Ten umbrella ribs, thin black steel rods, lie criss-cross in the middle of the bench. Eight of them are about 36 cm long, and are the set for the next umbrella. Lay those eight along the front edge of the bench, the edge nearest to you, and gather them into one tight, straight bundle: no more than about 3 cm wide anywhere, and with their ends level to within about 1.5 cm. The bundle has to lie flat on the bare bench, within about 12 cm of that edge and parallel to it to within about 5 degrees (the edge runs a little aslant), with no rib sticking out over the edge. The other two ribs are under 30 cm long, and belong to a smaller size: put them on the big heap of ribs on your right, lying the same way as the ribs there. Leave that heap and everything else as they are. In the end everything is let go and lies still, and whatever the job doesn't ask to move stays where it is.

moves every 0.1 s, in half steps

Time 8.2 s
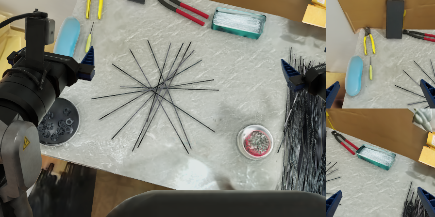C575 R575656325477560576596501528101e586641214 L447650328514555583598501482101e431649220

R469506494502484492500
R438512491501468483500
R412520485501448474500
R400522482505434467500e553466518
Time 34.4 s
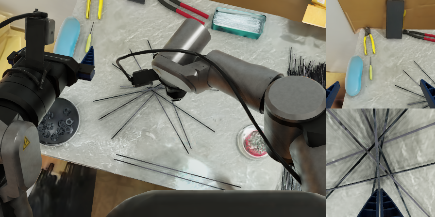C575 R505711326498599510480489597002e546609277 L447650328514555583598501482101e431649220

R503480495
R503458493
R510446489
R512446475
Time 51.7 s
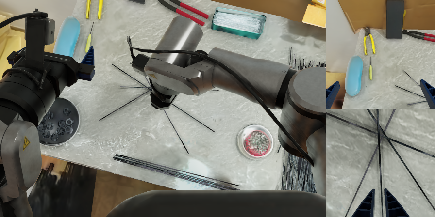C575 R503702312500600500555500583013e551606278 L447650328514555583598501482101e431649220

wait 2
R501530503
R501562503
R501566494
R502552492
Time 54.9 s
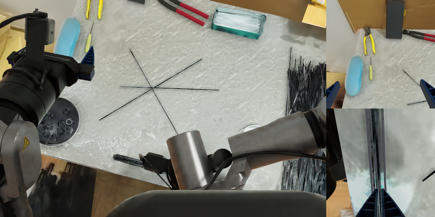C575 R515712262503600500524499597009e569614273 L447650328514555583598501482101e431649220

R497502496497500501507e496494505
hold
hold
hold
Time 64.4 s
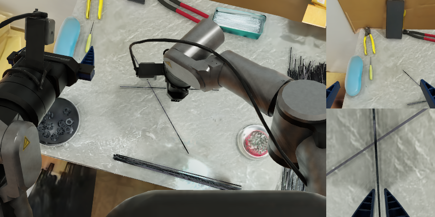C575 R506713325490599505502495600012e549612275 L447650328514555583598501482101e431649220

R500510496500500500488
hold
hold
R505502503
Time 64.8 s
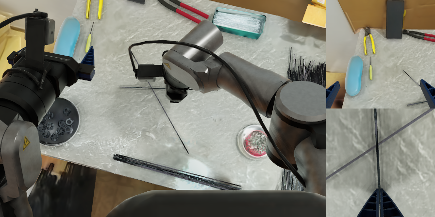C575 R505714324489599505502495600002e549613275 L447650328514555583598501482101e431649220

R505502503
R504476500
R503448499
R520432500
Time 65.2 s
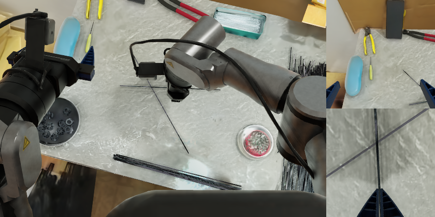C575 R506708323489599505503496600002e553610277 L447650328514555583598501482101e431649220

R532430497
R526458501
R506484505
R497496501
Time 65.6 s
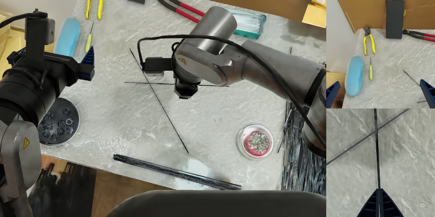C575 R510701323490599505503495600002e561606278 L447650328514555583598501482101e431649220

R497496501
R499496502
R499496502
hold
hold
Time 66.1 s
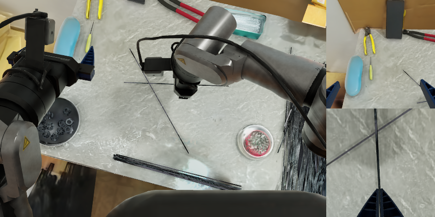C575 R510701323490599505502495600002e562605278 L447650328514555583598501482101e431649220

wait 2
R532500493500492500499
R562498485500484500499
R609502474499470497499
R630502464499456497499
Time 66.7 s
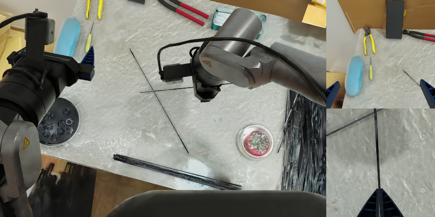C575 R525700320489599504484494598002e575603276 L447650328514555583598501482101e431649220

R644504462497448496499
R642502461496444498499
R642502461496440498499e589490447
R644502462497438496499e579492444
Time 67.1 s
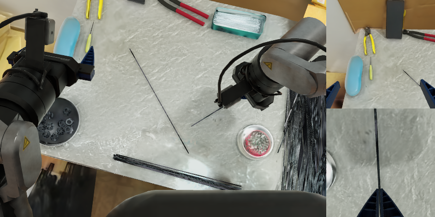C575 R554699313491600499442496581002e594599267 L447650328514555583598501482101e431649220

R640502460496440498499
R640500460497440496499
R644500462497442496499
R641500463497444496499
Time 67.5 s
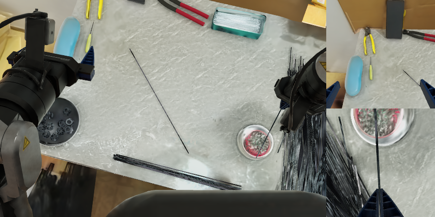C575 R582699306494600494411498545002e605595257 L447650328514555583598501482101e431649220

R645504464497452496499
R641508463497458496499e532502455
R622530467499474497499e518520466
R597550468498488499499
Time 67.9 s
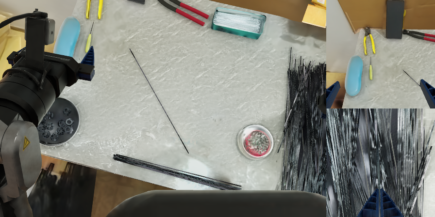C575 R608702300498600492402500519002e610595250 L447650328514555583598501482101e431649220

R550550479
R515540492
R496522498499500502514
R498510495500500500511
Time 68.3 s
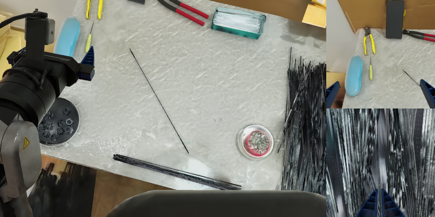C575 R612708299498600492402500519009e609600250 L447650328514555583598501482101e431649220

R500504496500500500507
R502504496
R502504496
R498504495
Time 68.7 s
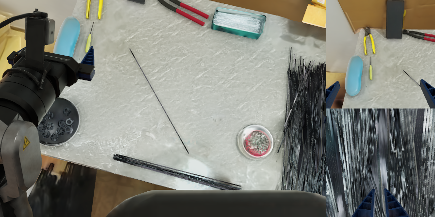C575 R612708299498600492402500519012e609599250 L447650328514555583598501482101e431649220

R497502496
hold
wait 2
R498472499
R496444500
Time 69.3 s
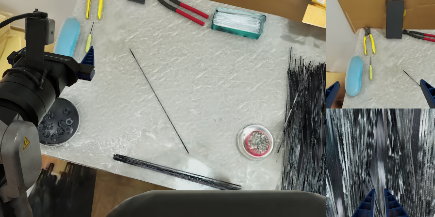C575 R611705298498600491402500519012e610598250 L447650328514555583598501482101e431649220

R451438510503492499500
R400448515504486500500
R368472513504478502500
R371488512504476502500
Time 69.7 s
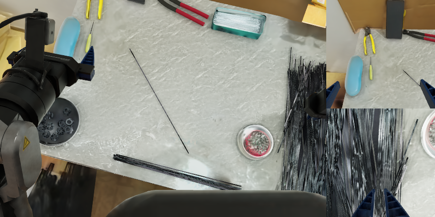C575 R592697300499600492401500510012e610593251 L447650328514555583598501482101e431649220

R363498513504472502500
R365500514504472502500e463536536
R363500513504472502500e457540540
R362502512505472503500
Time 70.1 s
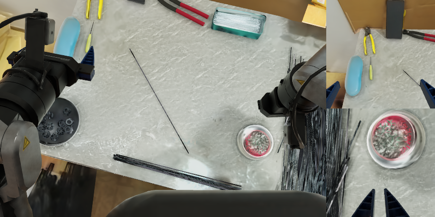C575 R566698302500600494400500492012e603599258 L447650328514555583598501482101e431649220

R362502512505470503500
R363502513504470502500
R363504513504470502500
R364506516506472501500
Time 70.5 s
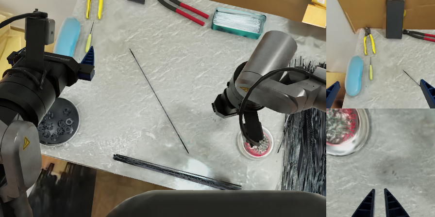C575 R538699303500600497404499471012e588606268 L447650328514555583598501482101e431649220

R365506514504474500500
R366508512504476500500
R367508515504478500500
R371508512504480502500e383500529
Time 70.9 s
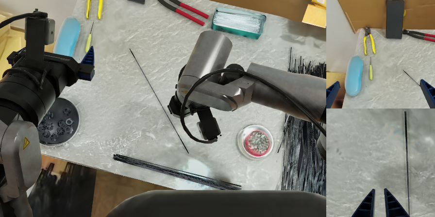C575 R511702305500600499410499457012e568610275 L447650328514555583598501482101e431649220

R399504512504486502500e407490520
R432500512503490499500
R467500509
R488498503
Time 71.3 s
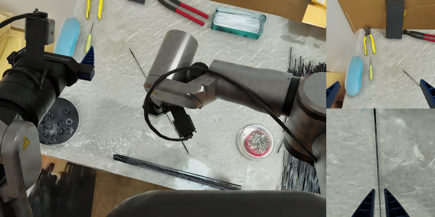C575 R499702306500600500413499452012e554609277 L447650328514555583598501482101e431649220

R501498503
R501498503
R501498503
R501498503
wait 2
R501532503
R503566504
R503570495
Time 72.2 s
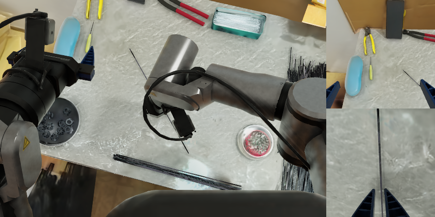C575 R499709308500600500413500451012e552612276 L447650328514555583598501482101e431649220

R502552492
R497526496500502500488
R497510496500502500488
R499504497
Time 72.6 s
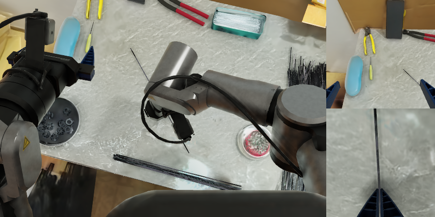C575 R500714307500600500412500452002e550614274 L447650328514555583598501482101e431649220

R499504497
R499504497
R499502497
R499476497
R500448496
R506430487
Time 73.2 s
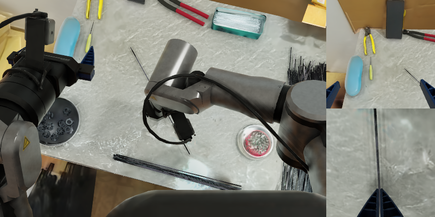C575 R500708306500600500412500453002e553612276 L447650328514555583598501482101e431649220

R510430474
R509458480
R502484496e510482507
Re500490504
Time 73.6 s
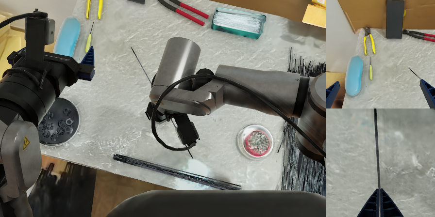C575 R501701302500600500412500452002e559608277 L447650328514555583598501482101e431649220

R500496504
hold
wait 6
R513502468500484500499
R525504437500470500499
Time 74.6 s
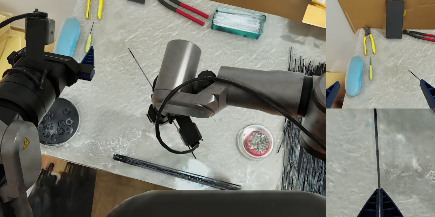C575 R503701299500600501416500446002e561607277 L447650328514555583598501482101e431649220

R540508400498444499499
R548508379498424499499
R552512370498418499499
R551516367498418499499e541486493
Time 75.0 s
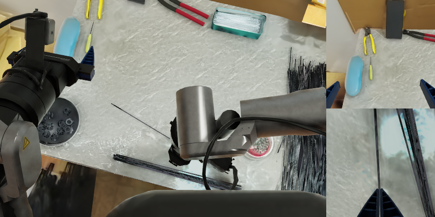C575 R512702277500600501455501411002e572606275 L447650328514555583598501482101e431649220

R545534382496442498499e527506489
R540550402496466498499
R523550438497486501499
R511540468
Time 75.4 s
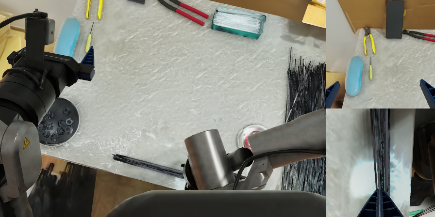C575 R518711262500600501476501403002e576609273 L447650328514555583598501482101e431649220

R502520492498500499514
R499508493498500499512
R496502494498500499508e504514491
R498502495e507512490
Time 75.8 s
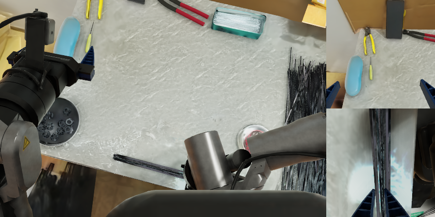C575 R519712261501600501476501403012e576611272 L447650328514555583598501482101e431649220

R496502494
R497500496
hold
hold
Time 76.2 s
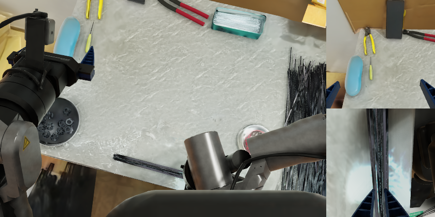C575 R518712261501600500476501403012e576612271 L447650328514555583598501482101e431649220

hold
hold
hold
R503468499500500500540
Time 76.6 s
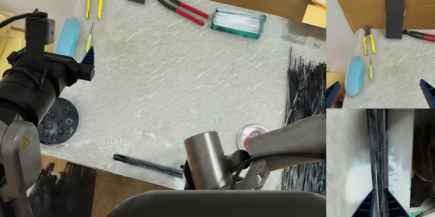C575 R518711260501600500476500403019e577611271 L447650328514555583598501482101e431649220

R504436500500500500540
R535412530502500501534
R568404552502500501515
R600424574504502502506
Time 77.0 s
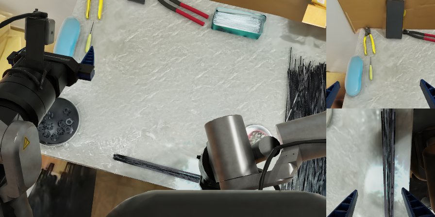C575 R525697264501600499477499403059e585600272 L447650328514555583598501482101e431649220

R610446581
R621460581
R620462583
R595472567
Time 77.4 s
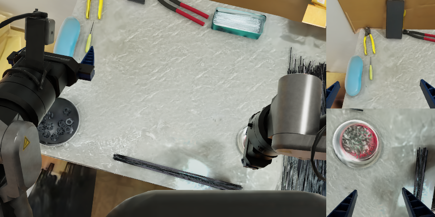C575 R550688280500600499477499403060e603584262 L447650328514555583598501482101e431649220

R569478550
R533488524
R512494512
R498498504
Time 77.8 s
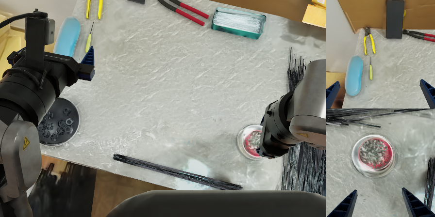C575 R557686284500600500476500403060e607580258 L447650328514555583598501482101e431649220

R498498504
R500498504
R498498504
hold
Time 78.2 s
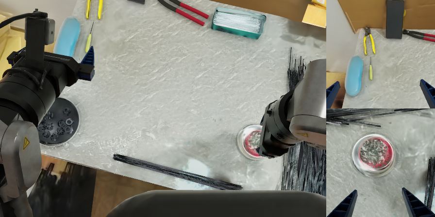C575 R557686284500600500476500403060e607580258 L447650328514555583598501482101e431649220

hold
hold
hold
hold
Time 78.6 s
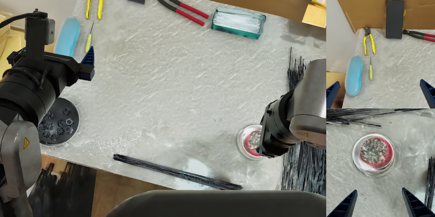C575 R557686284500600500476500403060e607580258 L447650328514555583598501482101e431649220

hold
hold
hold
hold
